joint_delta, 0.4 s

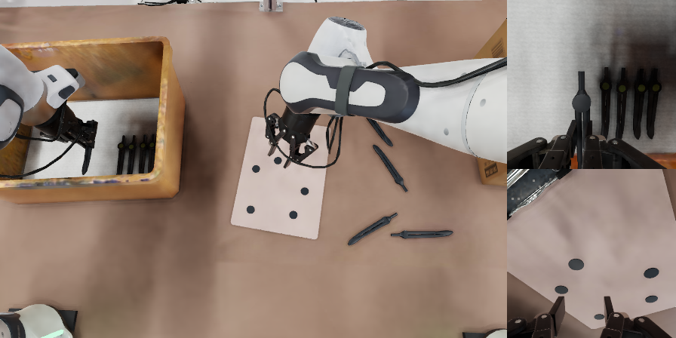R joints 38 42 1 -92 35 121 56, 439 -32 64, -41 31 -86, -62 -78 2, 47. L joints 0 2 -12 -145 -1 147 -14, 448 438 116, -1 -3 -100, 7 -100 3, 13. Camera 134 -24 853, 33 7 -94, 4 -100 -6

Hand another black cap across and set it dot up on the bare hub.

R501555503534501532492501 L489634513506621624398487
